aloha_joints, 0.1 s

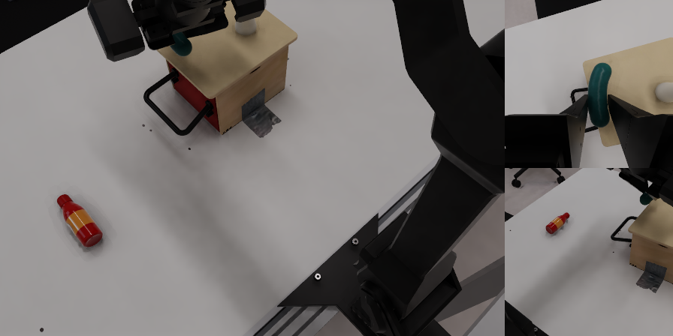R joints -2 95 73 -41 0 12, 400 -17 152, 46 -3 -89, -23 -97 -9, 20. Camera 32 179 556, 36 -31 -88, -67 -75 -1
[-0.041, 1.650, 1.274, -0.719, 0.006, 0.215, 0.23]

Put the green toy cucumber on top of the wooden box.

[-0.164, 1.607, 1.206, -0.712, -0.139, -0.095, 0.08]
